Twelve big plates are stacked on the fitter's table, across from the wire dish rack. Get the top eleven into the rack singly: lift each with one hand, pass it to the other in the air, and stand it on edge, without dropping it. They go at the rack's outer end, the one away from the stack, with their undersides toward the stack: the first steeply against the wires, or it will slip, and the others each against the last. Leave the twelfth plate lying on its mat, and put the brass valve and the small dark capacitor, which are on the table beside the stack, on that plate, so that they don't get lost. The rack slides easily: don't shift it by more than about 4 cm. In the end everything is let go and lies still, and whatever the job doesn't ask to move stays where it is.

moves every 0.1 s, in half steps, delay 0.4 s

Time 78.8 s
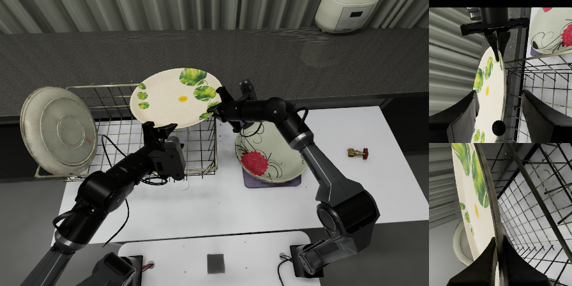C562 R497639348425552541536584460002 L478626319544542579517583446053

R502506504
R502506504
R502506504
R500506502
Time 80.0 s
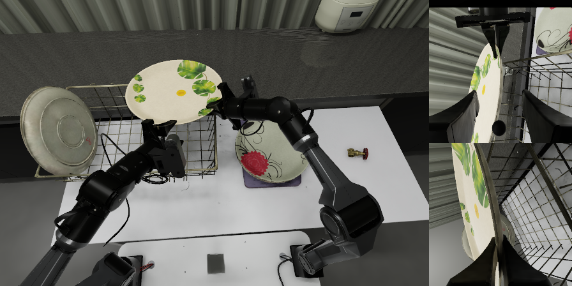C562 R496636348424549543534586462002 L478625320543540581517584449053

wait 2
L511514525500500500489
L524526549500500500489
L529530561502500500494
L529524565504500498489
L527518565506500498490
L520508551506500498485
L512498535506500496489
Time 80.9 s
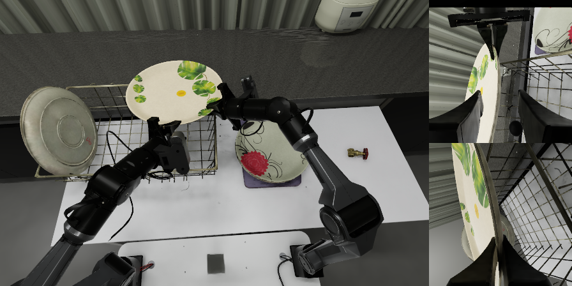C562 R496636348424549543534586462002 L481630326543543579515583447043

L503488516506500496485
L498482506508500496489
L496482500506500496494
L496486498504500496500
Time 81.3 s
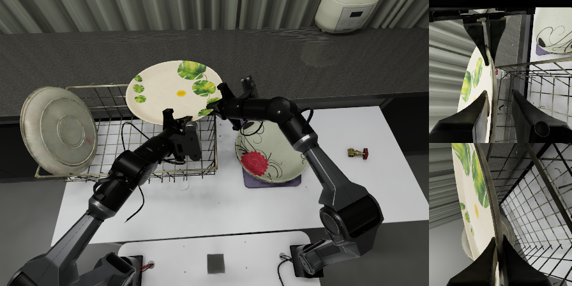C562 R496636348424549543534586462002 L486636335543544579514583446024

L496486498
L496486498
L496486498504500498488
L496488498504500498488
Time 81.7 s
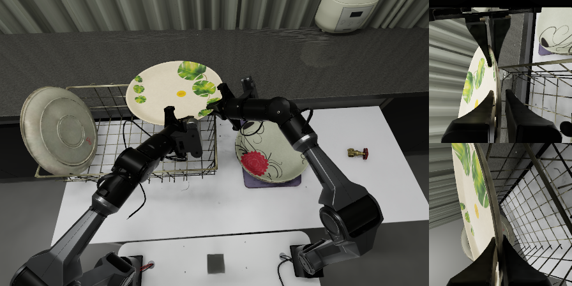C562 R496636348424549542534586462002 L486635336543543580515584447013

R500496502 L496494496
L496496496
L498498496
R500498500502500498520 L498498496
R500500500502500498520 L498498496
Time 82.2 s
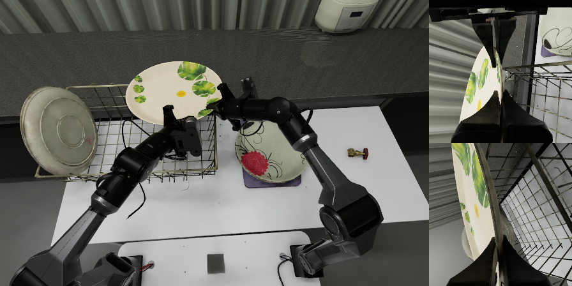C562 R496636348424549542534586461002 L485634336543541580517584448003

R502502500500500498513 L500498498
R502508498 L502492500
R500508498 L502492500
R500506498 L502492500
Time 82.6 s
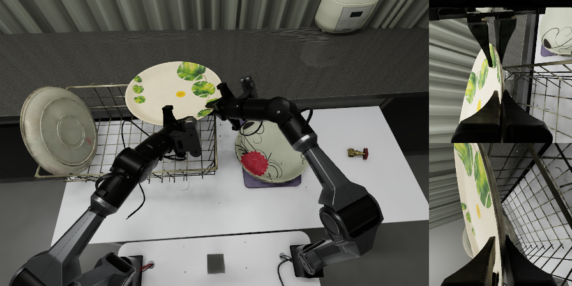C562 R496635349424548543533587462020 L485635336543542580517584448003

R525494483498498498505 L502492500
R547480470498498498505 L502494500
R541484474 L502494500
R545484470 L476478499499494486499
R552484466 L452464498493486472499
R558520463490506494506 L434456495490480461499
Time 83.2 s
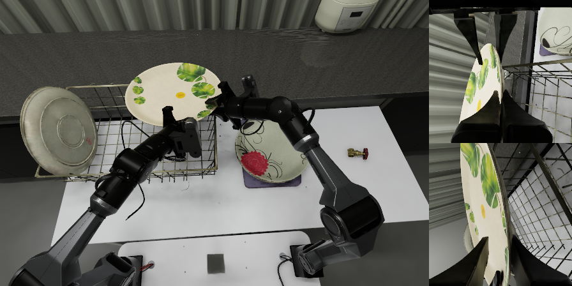C562 R499633347424548544533587463025 L485634336543542580516584448003

R554558464484512489506 L428454495488478459499
R535568478482510489500 L450466496491484470499
R539580488482514489500 L452470496491486470499
R545586488483518487500 L448466496492484466499
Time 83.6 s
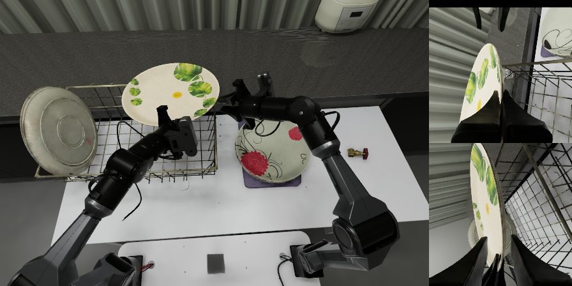C562 R508626342424547546533588465028 L480630335543540581527580447003

R538576492484516489500 L458468496493486470499
R542580492482518489500 L456466496494486466499
R549586490483518487500 L452464496492486462499
R540580494482516489500 L462468496494488466499
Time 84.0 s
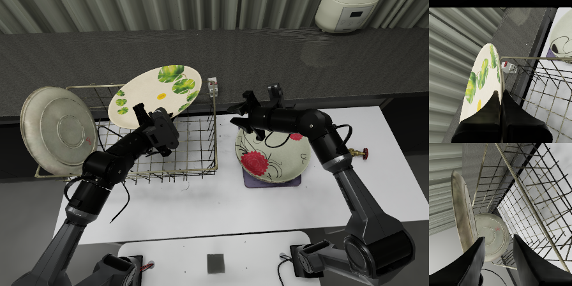C562 R514634337430553548534584458031 L470626334541538583545571446003

R542584492483516487505 L460464494494488464499
R549590488483518485505 L456462494494488460499
R542580492483516487500 L468468495494492466499
R547584490483516487500 L464466494494492462499
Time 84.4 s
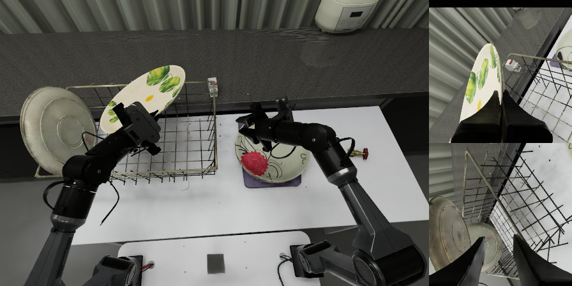C562 R521642334437558551534580451031 L461622333538535585561560448003

R551590486483518487500 L460464494494492458499
R543584490483514487500 L470470495496494462499
R547588488483516485500 L468468497498494460499
R551592484481518485500 L462464496498494456499
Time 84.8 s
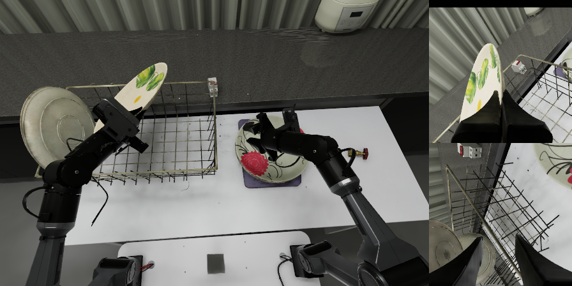C562 R527649331444563553533576445035 L454617332537531587573549452003

R545584486483514487500 L472472497496496462499
R547588484483516485505 L466472498498496458499
R553592482481516485505 L458470500498494454499
R547584484483514485500 L468474501498498458499
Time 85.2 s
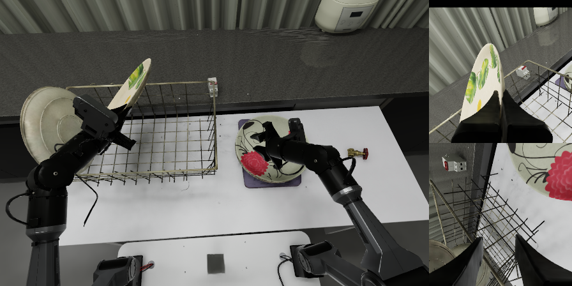C562 R534658328451568555532572439035 L445613331535526590584535458003

R549588482481514485500 L462480504498496456499
R553594478481518485500 L454484508496496450499
R547586480483514485500 L464490508496500454499
R549588478483514483500 L455500512496498452499
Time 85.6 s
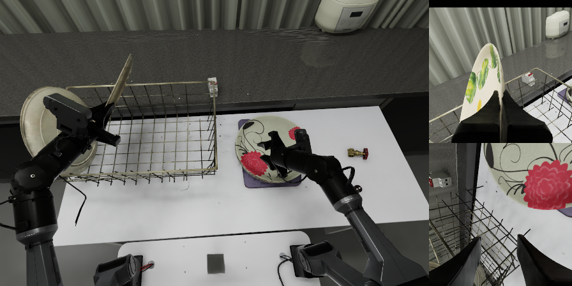C562 R541666325458572555529568433040 L436609330530521593591522466003

R553592476481516483500 L445508515494496450499
R549586478481514485500 L457510514494498454499
R549588476481514485506 L451522516492496452499
R551590474481514483506 L447532518492496450499
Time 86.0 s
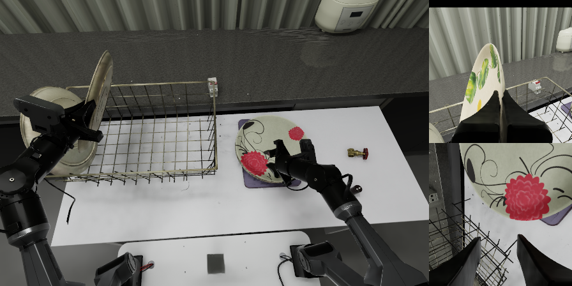C562 R546673322465576555526564428040 L426607330524517595596508474003

R549586474483514483500 L453530516492498452499
R551588474483514483500 L451538516492496452499
R551588474483514483500 L455542514492496452499
R549588476481514483500 L459542514492496454499
